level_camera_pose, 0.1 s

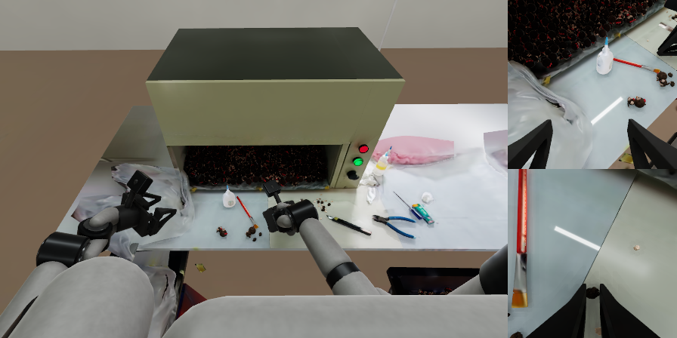R 58 701 456, -25 83 51, 90 1 43, 11. L -239 544 389, 53 53 66, 77 1 -64, 63. Base. Camera 717, 0 72 69, 100 1 0
R515675364475583551590501543011 L440636347553553566577501436063 B500500500

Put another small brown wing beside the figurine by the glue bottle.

R515671365476582552590500543005 L440636347553553566577502436064
